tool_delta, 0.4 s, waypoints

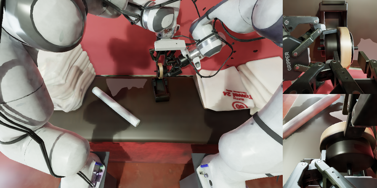R 121 553 618, -82 56 -9, -11 0 99, 74. L 100 488 613, -2 100 -1, -100 -2 -10, 38. Camera 728, -1 78 63, 100 2 0

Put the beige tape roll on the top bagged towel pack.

R500500500499500500460 L498496507502499500501
